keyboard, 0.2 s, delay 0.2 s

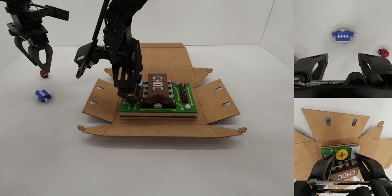R -40 265 402, 2 95 30, 2 -30 95, 66. L -298 214 451, 0 100 1, -73 -1 69, 60. Camera 320, -1 60 80, 100 1 0

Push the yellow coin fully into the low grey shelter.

R> d1 f1 w8
